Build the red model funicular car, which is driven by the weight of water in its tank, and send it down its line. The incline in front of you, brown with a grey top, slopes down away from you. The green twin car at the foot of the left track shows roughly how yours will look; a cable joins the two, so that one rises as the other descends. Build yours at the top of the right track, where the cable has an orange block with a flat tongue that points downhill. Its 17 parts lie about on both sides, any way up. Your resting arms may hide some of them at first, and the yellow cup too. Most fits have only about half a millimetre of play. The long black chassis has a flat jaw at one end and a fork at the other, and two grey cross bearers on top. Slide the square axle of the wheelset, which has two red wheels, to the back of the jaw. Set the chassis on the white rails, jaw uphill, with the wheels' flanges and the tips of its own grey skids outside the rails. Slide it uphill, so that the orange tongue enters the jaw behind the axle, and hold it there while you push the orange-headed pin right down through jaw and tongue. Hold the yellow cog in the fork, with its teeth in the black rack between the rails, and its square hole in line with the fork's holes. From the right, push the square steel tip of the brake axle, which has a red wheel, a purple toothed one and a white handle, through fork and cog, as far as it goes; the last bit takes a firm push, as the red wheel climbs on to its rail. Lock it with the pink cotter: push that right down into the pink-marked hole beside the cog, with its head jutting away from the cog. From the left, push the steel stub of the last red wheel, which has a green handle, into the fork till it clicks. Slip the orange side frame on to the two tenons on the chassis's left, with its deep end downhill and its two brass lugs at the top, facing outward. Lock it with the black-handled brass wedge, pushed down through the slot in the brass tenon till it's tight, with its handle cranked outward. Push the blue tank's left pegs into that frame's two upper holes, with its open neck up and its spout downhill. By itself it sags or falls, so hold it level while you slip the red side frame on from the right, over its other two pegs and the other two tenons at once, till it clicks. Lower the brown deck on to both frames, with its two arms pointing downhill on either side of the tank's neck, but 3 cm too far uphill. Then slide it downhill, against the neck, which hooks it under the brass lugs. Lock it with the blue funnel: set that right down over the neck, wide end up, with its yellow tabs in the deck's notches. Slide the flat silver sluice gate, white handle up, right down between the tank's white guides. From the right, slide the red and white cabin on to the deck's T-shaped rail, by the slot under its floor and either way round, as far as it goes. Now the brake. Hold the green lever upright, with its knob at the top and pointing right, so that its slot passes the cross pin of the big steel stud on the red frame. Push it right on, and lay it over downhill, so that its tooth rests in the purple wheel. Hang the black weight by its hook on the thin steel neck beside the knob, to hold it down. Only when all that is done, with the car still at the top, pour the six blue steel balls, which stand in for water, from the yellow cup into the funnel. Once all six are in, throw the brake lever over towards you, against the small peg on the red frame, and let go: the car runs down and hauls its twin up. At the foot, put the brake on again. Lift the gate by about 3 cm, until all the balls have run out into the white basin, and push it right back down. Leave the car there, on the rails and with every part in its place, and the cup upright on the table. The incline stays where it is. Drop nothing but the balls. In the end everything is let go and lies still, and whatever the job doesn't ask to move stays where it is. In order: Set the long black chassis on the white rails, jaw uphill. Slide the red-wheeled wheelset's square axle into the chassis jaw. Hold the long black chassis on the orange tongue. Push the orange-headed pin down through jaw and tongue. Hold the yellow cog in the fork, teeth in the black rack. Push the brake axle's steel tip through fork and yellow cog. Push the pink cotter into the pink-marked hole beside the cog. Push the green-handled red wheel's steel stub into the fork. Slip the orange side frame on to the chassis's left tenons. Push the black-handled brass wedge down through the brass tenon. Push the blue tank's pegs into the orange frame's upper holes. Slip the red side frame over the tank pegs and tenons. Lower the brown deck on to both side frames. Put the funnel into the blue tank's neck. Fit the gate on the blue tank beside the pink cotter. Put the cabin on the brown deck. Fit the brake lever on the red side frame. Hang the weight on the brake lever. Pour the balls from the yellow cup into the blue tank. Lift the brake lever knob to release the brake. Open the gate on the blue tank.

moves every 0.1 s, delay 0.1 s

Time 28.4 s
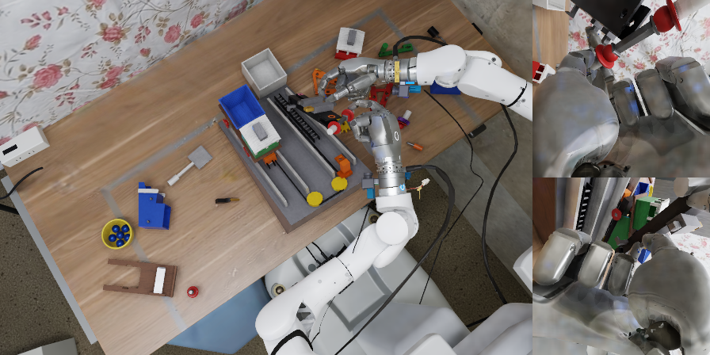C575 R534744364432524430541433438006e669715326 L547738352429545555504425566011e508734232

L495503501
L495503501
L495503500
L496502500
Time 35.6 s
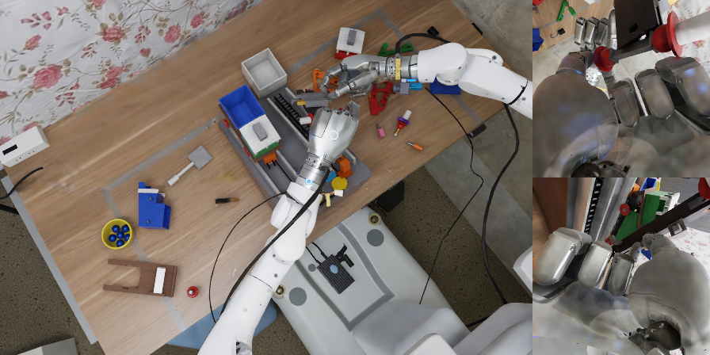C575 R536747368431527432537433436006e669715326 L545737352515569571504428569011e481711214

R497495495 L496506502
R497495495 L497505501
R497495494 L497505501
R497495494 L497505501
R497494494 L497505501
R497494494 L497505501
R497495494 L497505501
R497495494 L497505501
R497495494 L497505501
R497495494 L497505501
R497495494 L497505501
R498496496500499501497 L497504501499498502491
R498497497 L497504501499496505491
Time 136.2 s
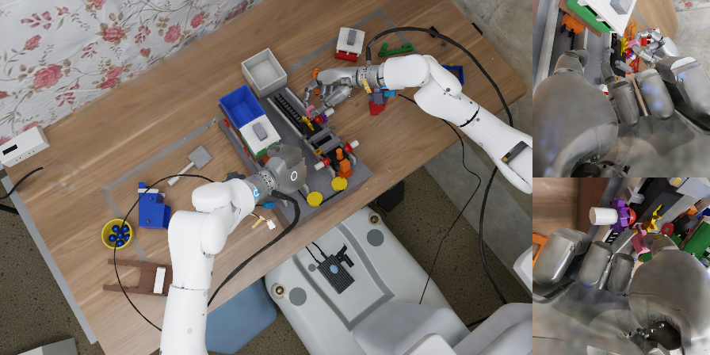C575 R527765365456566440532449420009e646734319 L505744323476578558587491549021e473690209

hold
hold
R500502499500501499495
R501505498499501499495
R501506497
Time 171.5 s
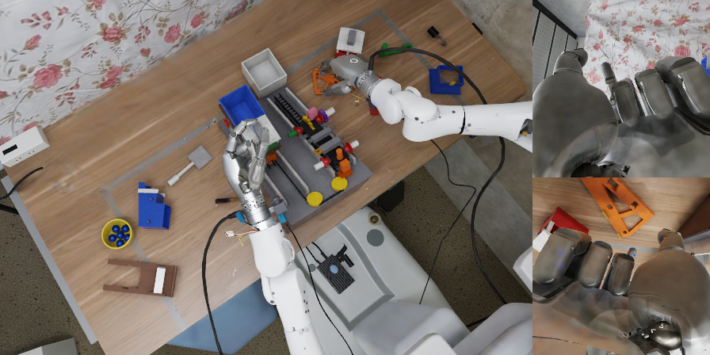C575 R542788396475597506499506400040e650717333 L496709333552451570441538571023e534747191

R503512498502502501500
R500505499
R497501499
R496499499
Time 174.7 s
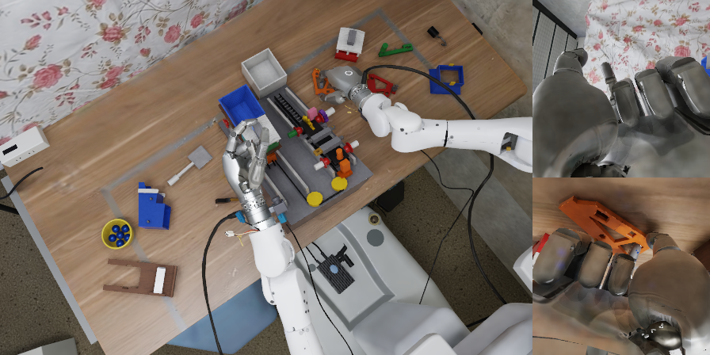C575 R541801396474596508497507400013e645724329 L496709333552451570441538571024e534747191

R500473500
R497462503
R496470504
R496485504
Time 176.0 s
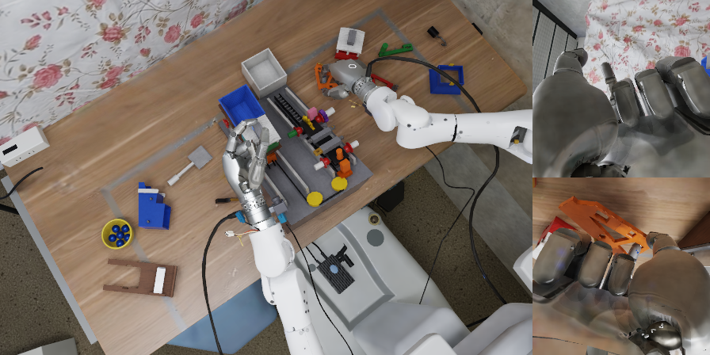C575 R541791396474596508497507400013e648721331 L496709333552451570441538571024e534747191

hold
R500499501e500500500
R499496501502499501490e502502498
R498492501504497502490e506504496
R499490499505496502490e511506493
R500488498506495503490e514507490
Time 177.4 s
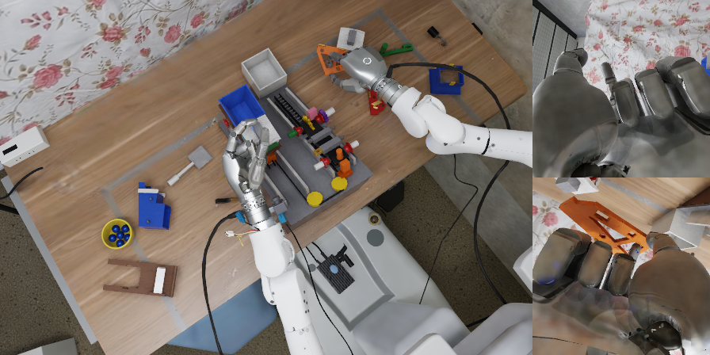C575 R543766395464586537523547415013e667726319 L496709333552451570441538571024e534747191

R522481481519489489490e531496479
R522485478519489487490e530493479
R523489477519489485490e529491480
R524493477520489483490e528489480
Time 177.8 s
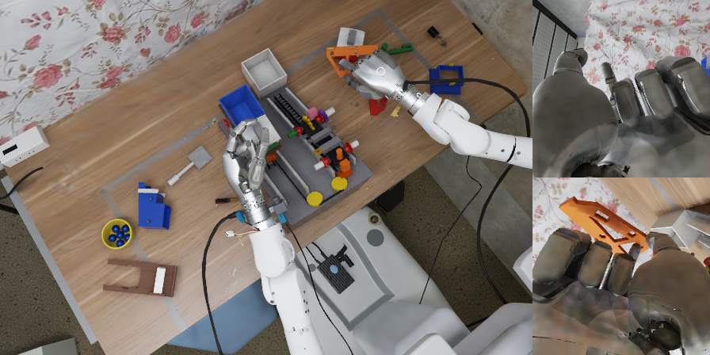C575 R552756386470576558548564440013e680723311 L496709333552451570441538571024e534747191

R525496478520490481490e527487482
R525500479519491480490e525485484
R524501481518491480490e522484485
R524503483517492480490e520484487
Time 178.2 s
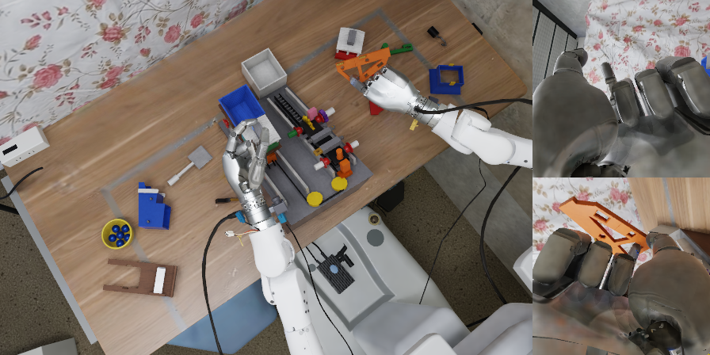C575 R559754379479565573569563465013e688719305 L496709333552451570441538571024e534747191

R523503486516493481490e518484489
R521503488515494483490e515485490
R519502491513496485490e513486492
R517502493511497487490e510488494
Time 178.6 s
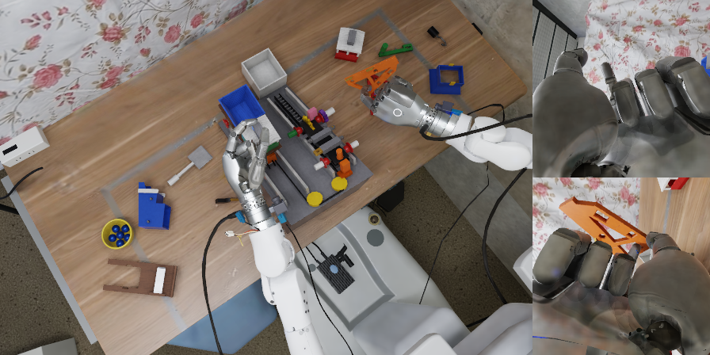C575 R567754374486550585586548486013e694713301 L496709333552451570441538571024e534747191

R514501495509497489490e508490495
R511501497506498492490e506492496
R507501498504499495490e503495498
R503501499e501498499
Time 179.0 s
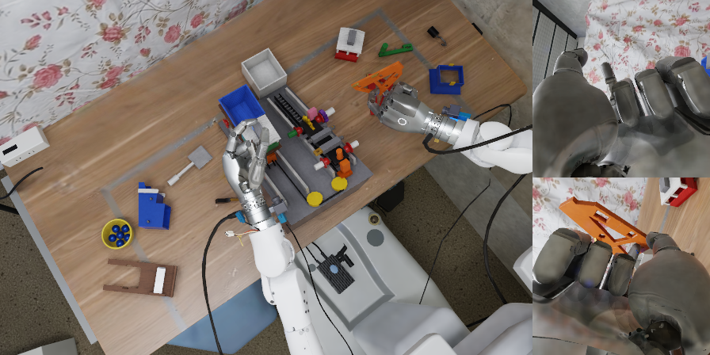C575 R572754373489541590593538495013e697709300 L496709333552451570441538571024e534747191

R501502499
hold
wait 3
L503501502499502502500
L507501505499503505500
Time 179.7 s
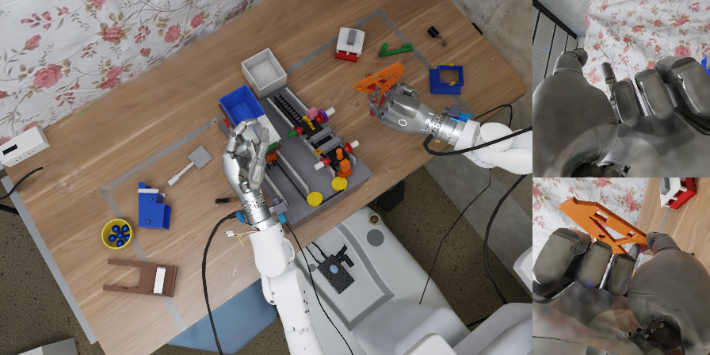C575 R572754373489540591593536495013e697709300 L496709333553451569441538571024e533747192

L515503510498506511500
L522505515497510516500
L528507520495513521500
L532507524494514525500
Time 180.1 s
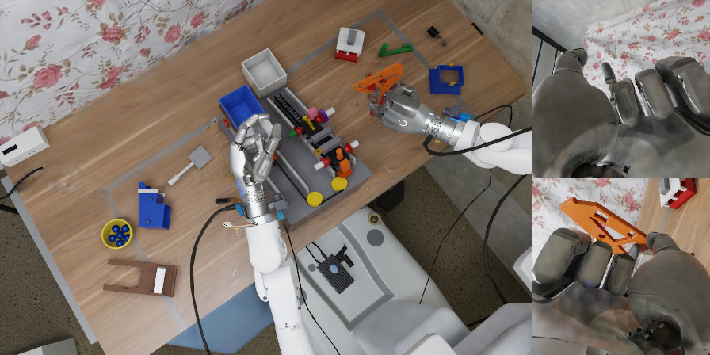C575 R572755373489540591593536495013e697709300 L504712337568464565443531576024e526746194

L534507526494516526500
L535506526495516526500
L535505527495516527500
L536504527495516527500
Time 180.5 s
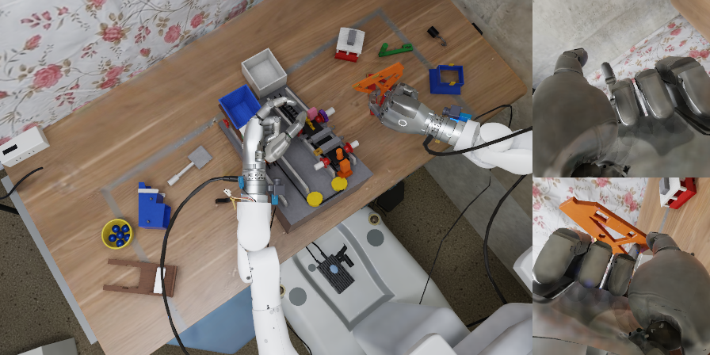C575 R572755373489540591593536495013e697709300 L518717346587498549452519586024e512741202

L535503527495516527500
L535503527495516527500
L536502527495516527500
L537501527495516526500
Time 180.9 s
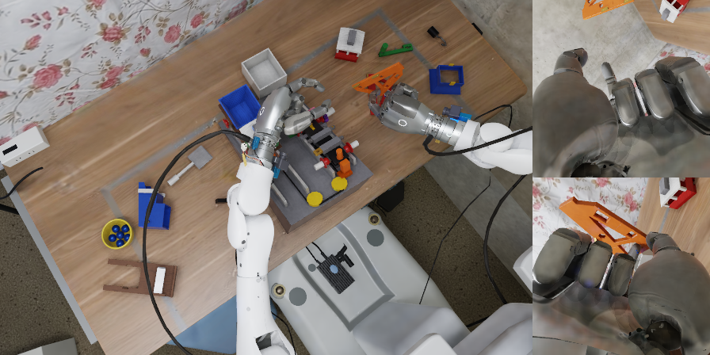C575 R572755373489540591593536495013e697709300 L534722357588540524469512594024e499730221

L538501528495517526500
L539501528495517527500
L539500529496517527500
L539500528496517527500
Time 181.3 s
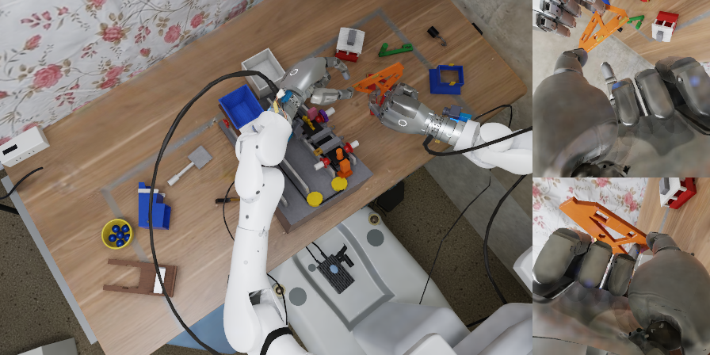C575 R572755373489540591593536495013e697709300 L546726366574568503485512598024e495719239

L537501526496515525500
L535500525496514524500
L530500521496512520500
L525499518497510516500
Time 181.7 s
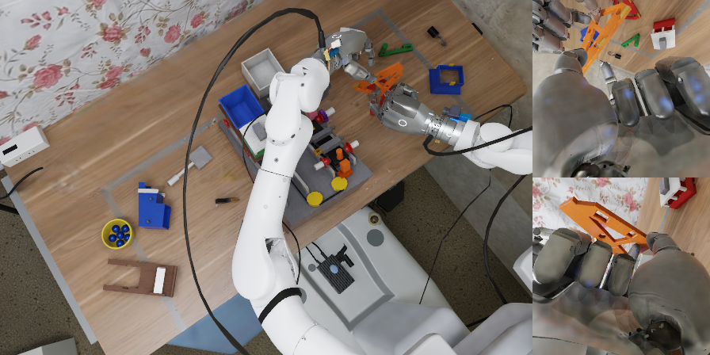C575 R572755373489540591593536495013e697709300 L560728375546587485501517599024e500702261

L517499513498507512500
L513500510499506510500
L508500507499504507500
L506499505499502504500
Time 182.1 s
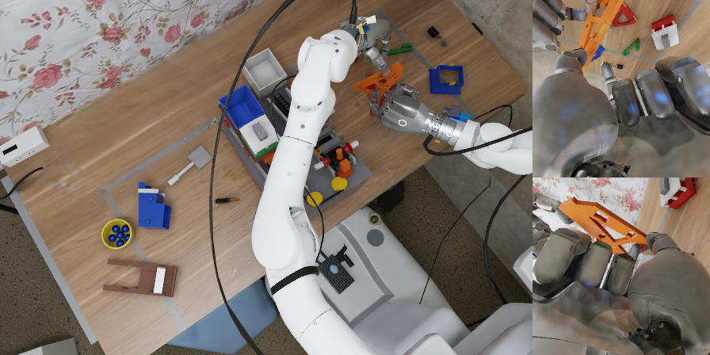C575 R572755373489540591593536495013e697709300 L566729379530593479508520598024e509692272

L502499503
hold
hold
hold
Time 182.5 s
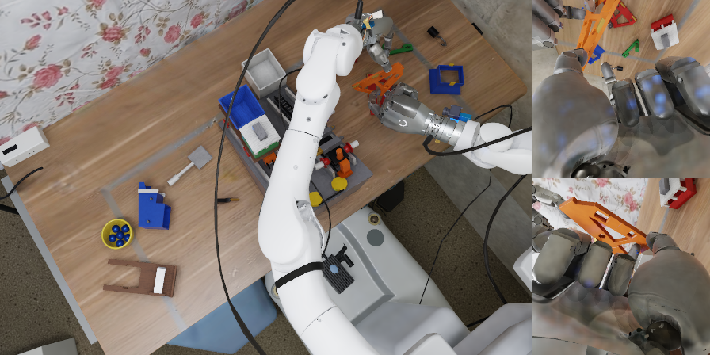C575 R572755373489540591593536495013e697709300 L567729380528593478508521597024e511690273

hold
L503508497
L504515495501501499500
L504517495
L502515496
L503511497
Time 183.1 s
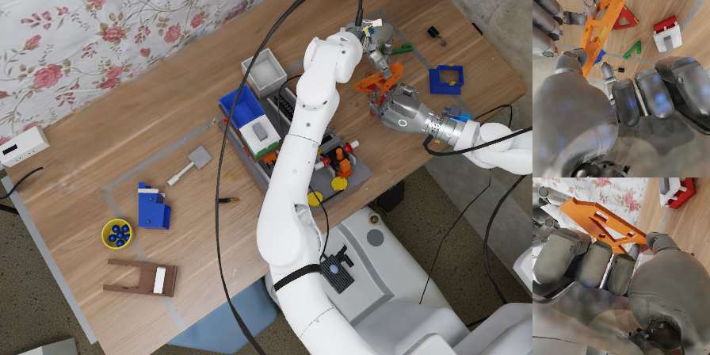C575 R572755373489540591593536495013e697709300 L568734379528593478509520598024e510692272

L503509497
L502508498
L502507498
L503507498
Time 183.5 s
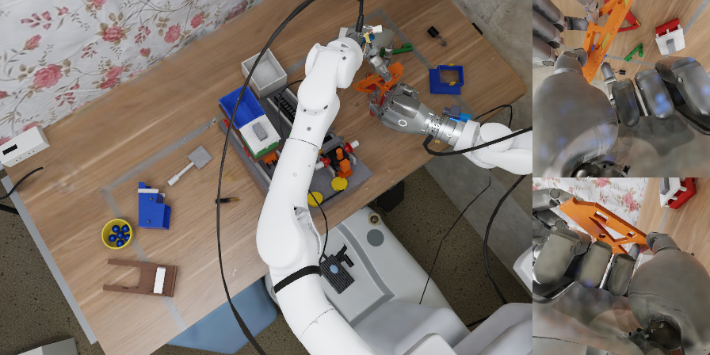C575 R572755373489540591593536495013e697709300 L569737378528593478509520598024e510694272

L503506499
L502504500500500500488
L502501500500499500488
L502500501500499500488
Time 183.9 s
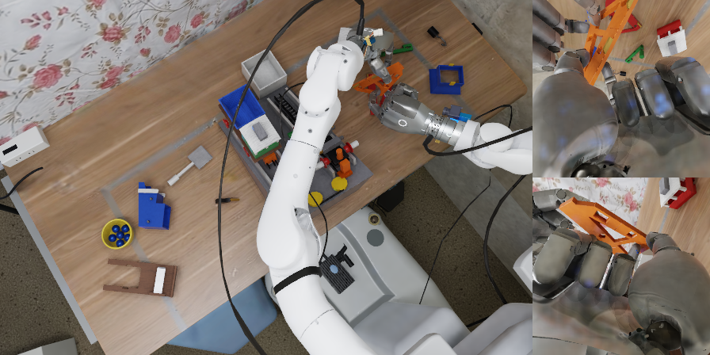C575 R572755373489540591593536495013e697709300 L570738378528593478509520598016e510695271

L503500500500500500494
L502500500500500500494
hold
hold
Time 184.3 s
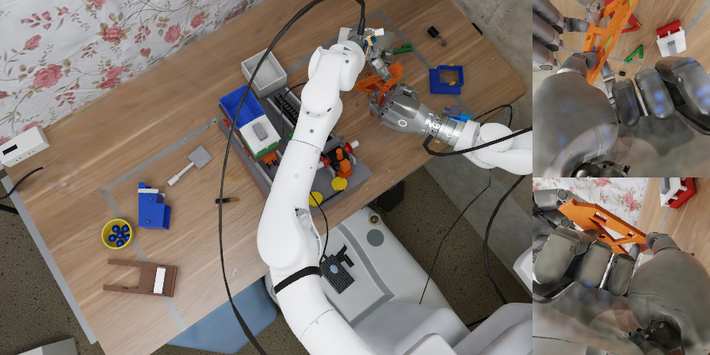C575 R572754372489540591593536495013e697709300 L570738378528593478508520598004e510695271

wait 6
R500500500500500500514
R500500500500500500505
R500500500500500500517
R500500500500500500513
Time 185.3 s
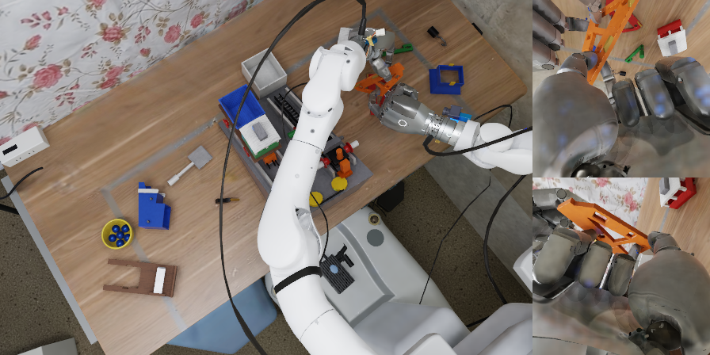C575 R572755373489540591593536495021e698709299 L571738378528593478508520598003e511695271

R500497493500500500515
R501494487500500500509
R502490477
R503487471
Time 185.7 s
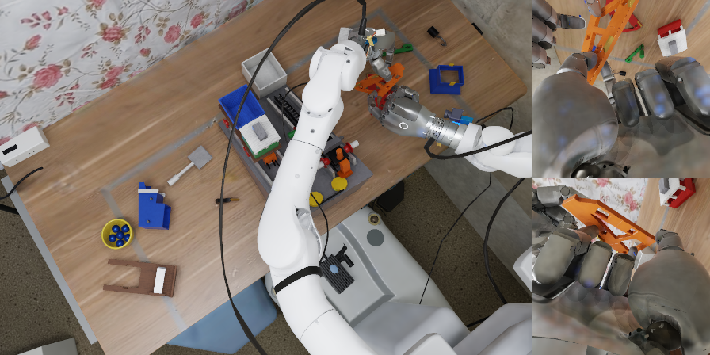C575 R573753369490540591593536495034e699708298 L571738378528593478508520598003e511695271

R501492479
R500497491
hold
hold
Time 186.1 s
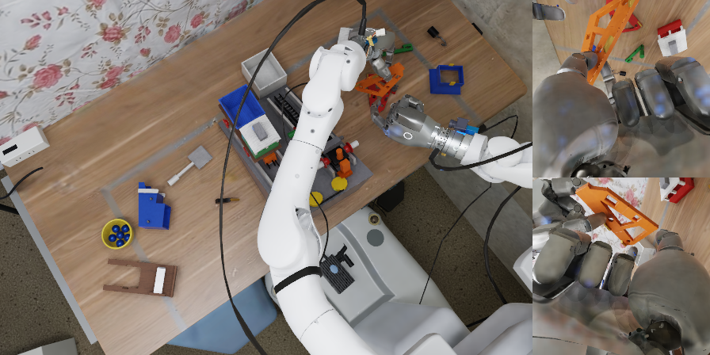C575 R573751364489541591593536495035e701707295 L571738378528593478508520598003e511695271

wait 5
R503500503 L495497501501502501499
R507500506 L491494502502503501499
R515501511 L479487503505506504499
R521502515 L469483502508509507499
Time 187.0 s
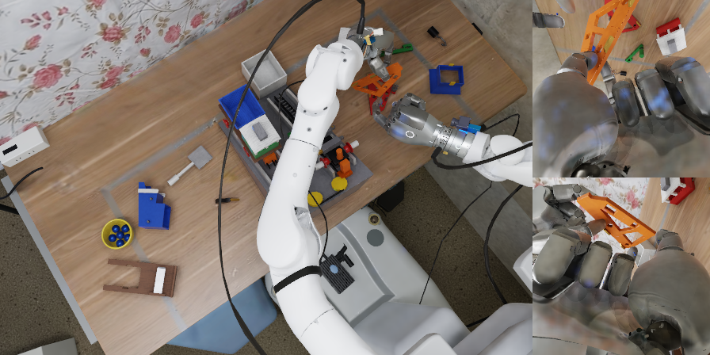C575 R575750365489540591593537495035e702706294 L569737378526594479512518597003e509694271

R522502516 L454484494512514511499
R519502514 L447488486516519514499
R513501509 L442491481517520515499
R508501506 L443493478517521515499
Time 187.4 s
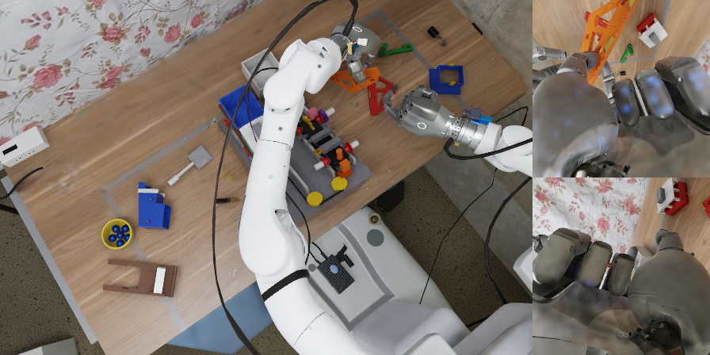C575 R582750370489540591593536495035e704704290 L552732374508599493533504594003e502688268

R504501503 L445495476517521515499
R502501501 L448496475517521515499
L453500472516520514499
L460501470515519513499
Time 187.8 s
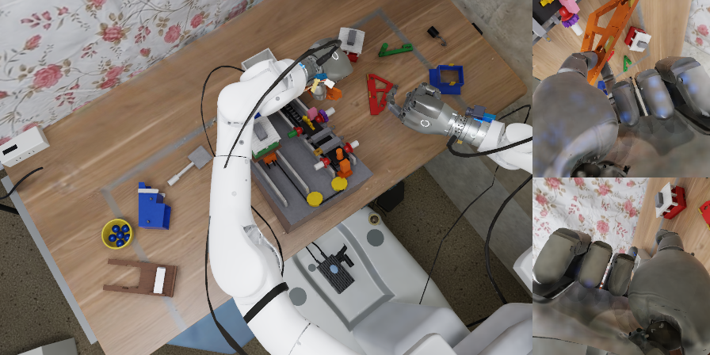C575 R584751371489540591593536495035e705703289 L529732363486597521564493577003e490685259

L468507467514518512499
L473512465513517511499
L488521463509513507499e477510457
L501528462506510504499e479511455
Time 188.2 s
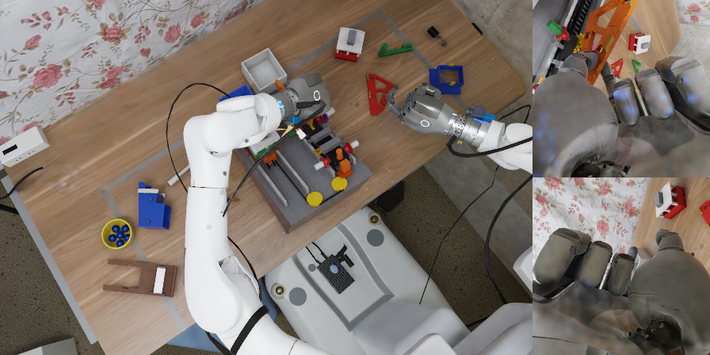C575 R584751371489540591593536495035e705703289 L518736350479588542580491559003e482687246

L509534465503506504499
L514534468501503502499
L516528476
L513523481
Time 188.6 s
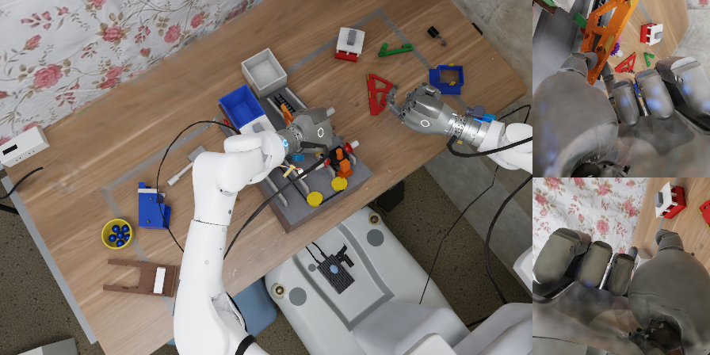C575 R584751371489540591593536495035e705703289 L521747340478586546584492554003e477692234

L508514489
L505509492
L502504497e498497496
Le498496498
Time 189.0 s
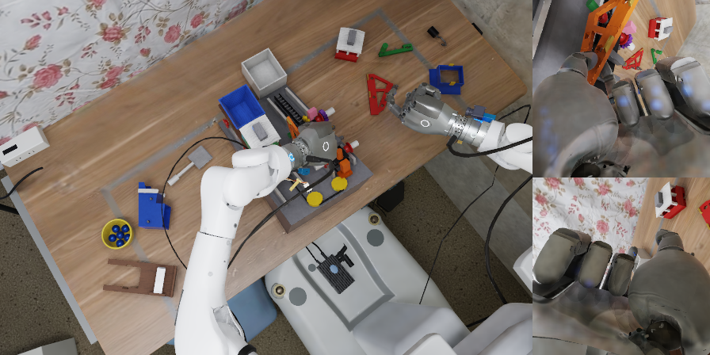C575 R584751371489540591593536495035e705703289 L524752335478586546584492554003e477695230

hold
L501498500
L502498500
L502499500
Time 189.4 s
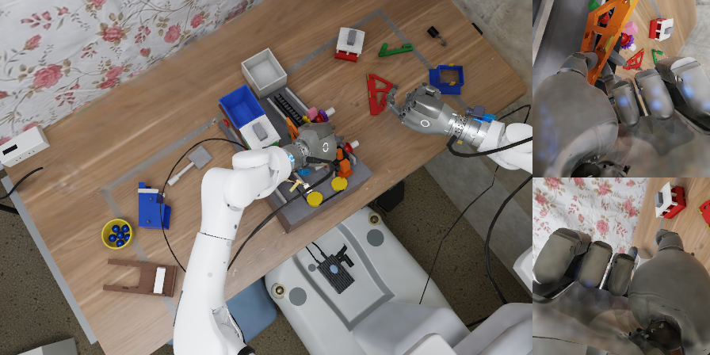C575 R584751371489540591593536495035e705703289 L524752335478586546584493554003e476694229

L501499501
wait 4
L503501501501501499499
L505502501502502498499
L504502500
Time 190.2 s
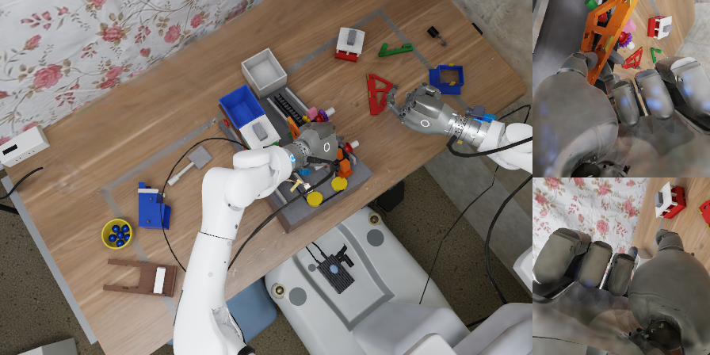C575 R584751371489540591593536495035e705703289 L525752336479586547584491553003e476694229

L502501500
hold
hold
L502500502
L504499504501501501499
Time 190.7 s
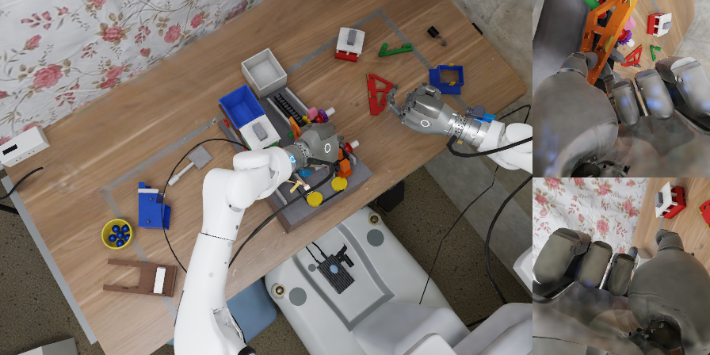C575 R584751371489540591593536495035e705703289 L526753336480586548585490552003e477695229

L505499504
L506499504
L506500504
L508500504
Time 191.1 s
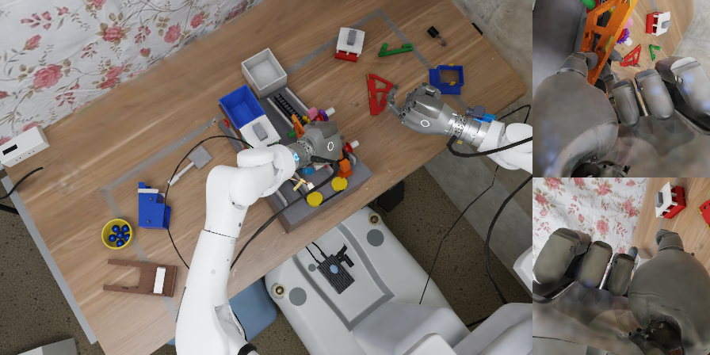C575 R584751371489540591593536495035e705703289 L527752337479585549585491552003e477695231

L507500503
hold
hold
hold
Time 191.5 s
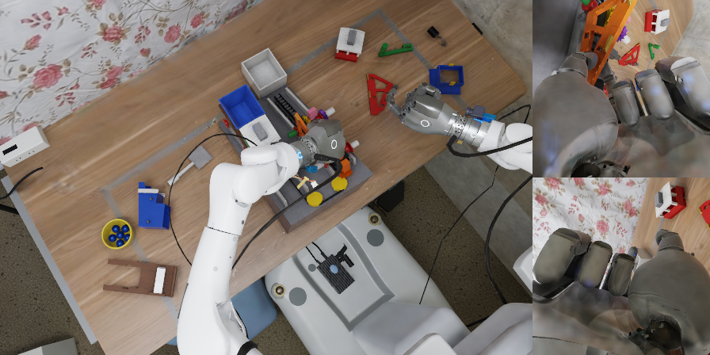C575 R584751371489540591593536495035e705703289 L529752338480585549585491551003e478696232

hold
hold
L502500501499501500500
L504500502499502500500
L505499503
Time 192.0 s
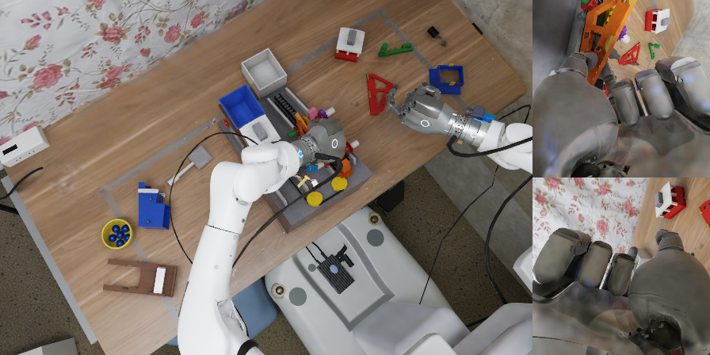C575 R584751371489540591593536495035e705703289 L529752338480585549586491551003e478695233

L505499503
L503499501
L502499501
L502499500
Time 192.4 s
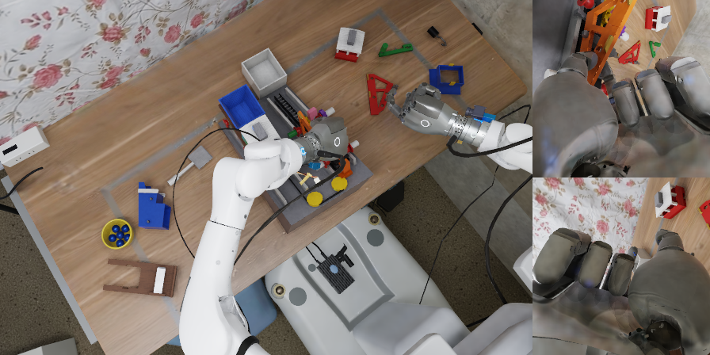C575 R584751371489540591593536495035e705703289 L531752339480585548586491550003e478695234

L502499500
hold
L502499501
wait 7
L501499500500500499514
L501499500500500499509
L500500500500500500512
L497502499500500501508
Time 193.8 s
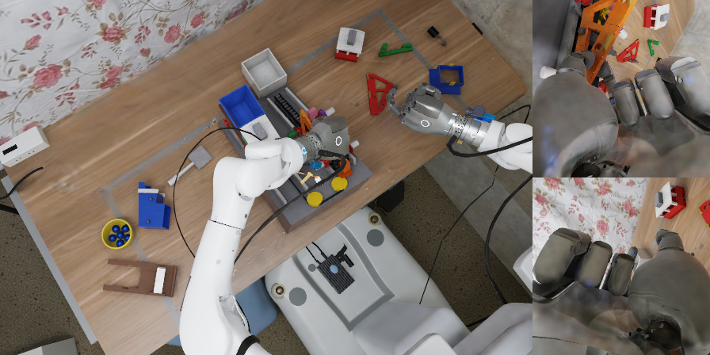C575 R584751371489540591593536495035e705703289 L532752339482585549586490550010e478695234

L498496496500500501509
L500490492500500501506
L501481488
L501474485
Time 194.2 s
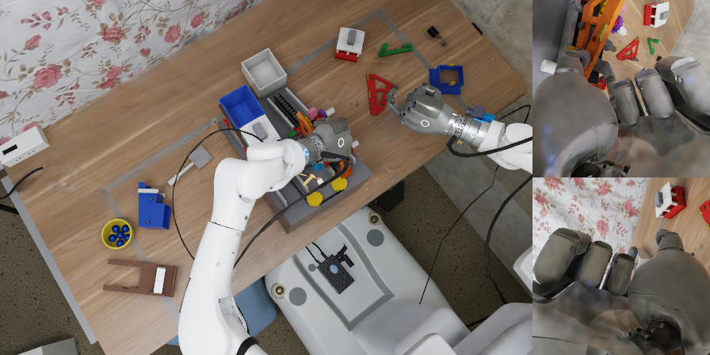C575 R584751371489540591593536495035e705703289 L533748337482586548586490550019e477694233

L493483489500498501500
L483495494501496501500
L467503492501492500500
L457505488501489499500
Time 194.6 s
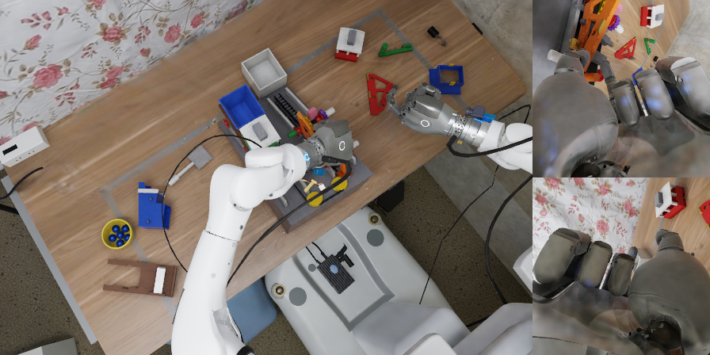C575 R584751371489540591593536495035e705703289 L529743333480585549584489554019e475692226

L442509484500485499500
L435511480500483498500
L432515477500481499500
L433519476499480499500
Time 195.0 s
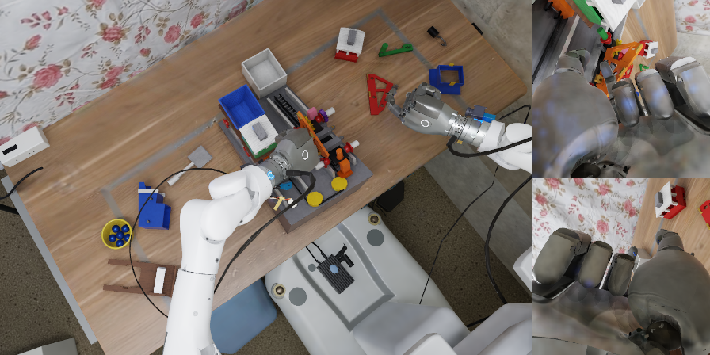C575 R584751371489540591593536495035e705703289 L509746328473585545572486568019e474691212

L436526476498478499506
L438531476497477499506
L446543477496474500500
L454552479495471500500
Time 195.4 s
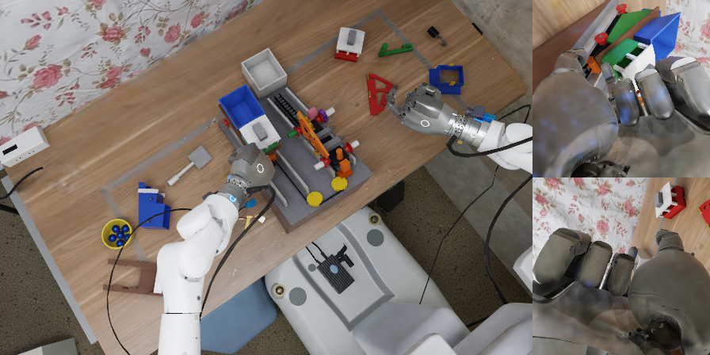C575 R584751371489540591593536495035e705703289 L481756321459586532542486590024e475691197

L477562480493472499500
L494567483492474499500e511533495
L510560488492479499500e512538501
L517552490494483499500
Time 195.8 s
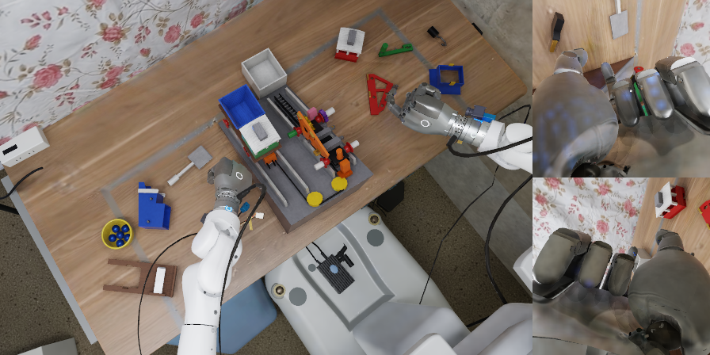C575 R584751371489540591593536495035e705703289 L473776316451587510509493599024e478697193

L516539493496488499500
L514532493496490499500
L509521495497493500500
L507513496498496500500
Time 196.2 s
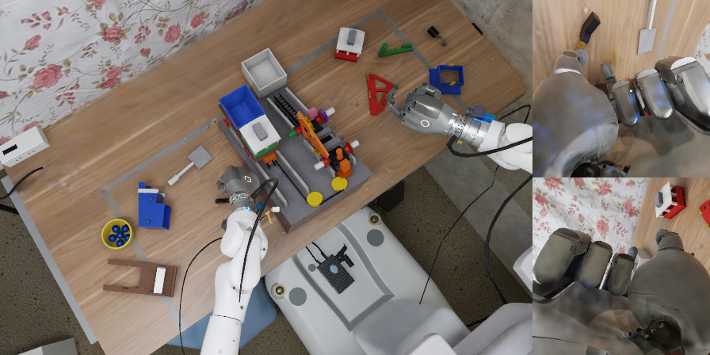C575 R584751371489540591593536495035e705703289 L477789314451587497491499600024e481708195

L503507497
L501503498
L499501498
L498501498
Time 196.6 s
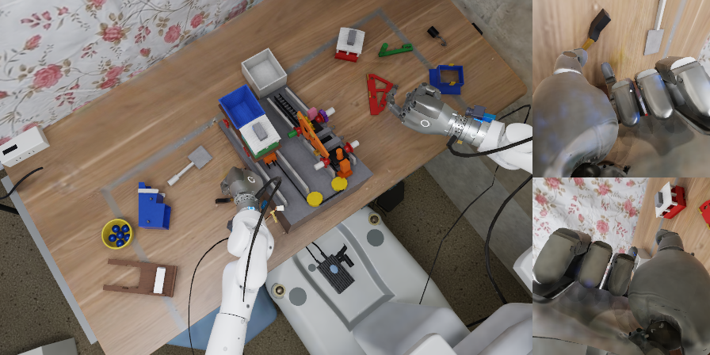C575 R584751371489540591593536495035e705703289 L479792314452587495488500599024e482710196

L498501498
L498501498
L499501498
L499501498
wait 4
L496510500499500500500
L492520500497499501500
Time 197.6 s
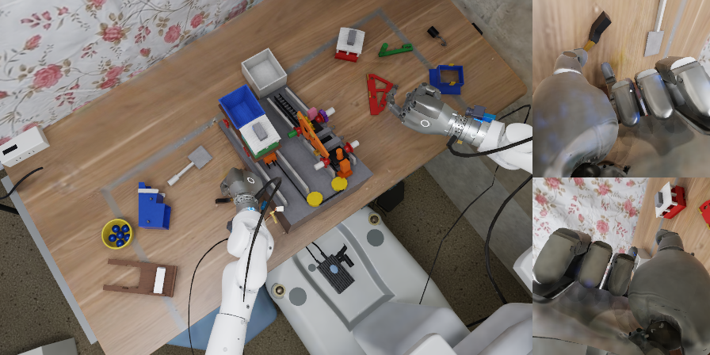C575 R584751371489540591593536495035e705703289 L479792313451587494488500599024e482710196

L493521500
L496516501
L497510501
L498507500
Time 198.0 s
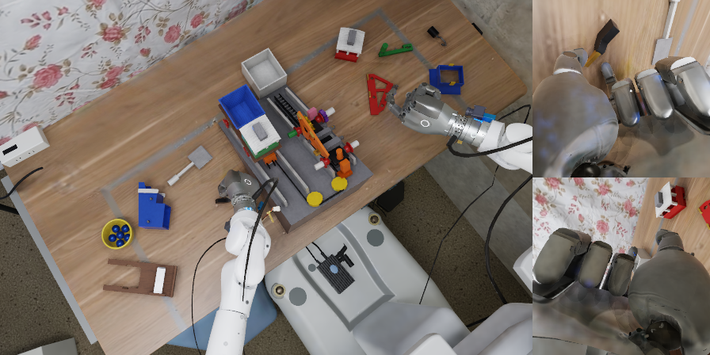C575 R584751371489540591593536495035e705703289 L476799313450586492487502599024e483713198

L499506500
L499506501
L500506501500500500490
L501505501500500500490
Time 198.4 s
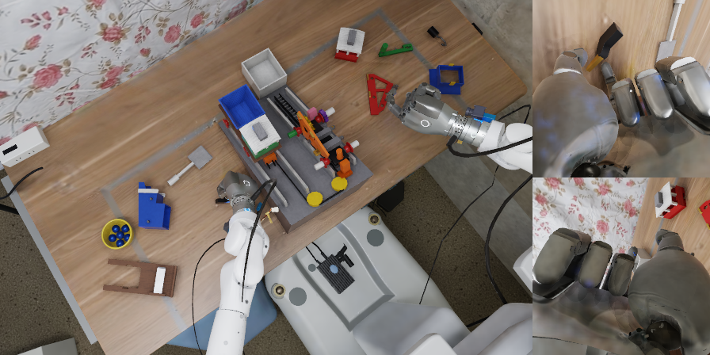C575 R584751371489540591593536495035e705703289 L475802313450586491487503599021e484713198

L502505502501500499486
L502505502501500499492
L501504501500499500493
L501503500
